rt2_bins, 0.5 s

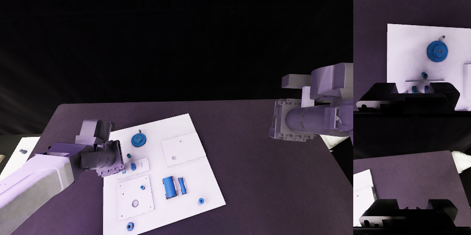R 362 -315 169, 56 -11 -82, -18 -98 1, 21. L 336 180 32, 35 -1 -94, 21 -97 9, 23. Camera 166 -20 565, 58 -2 -81, -7 -100 -3

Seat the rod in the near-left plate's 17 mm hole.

0 128 128 128 128 128 128 183 119 113 162 129 125 112 116
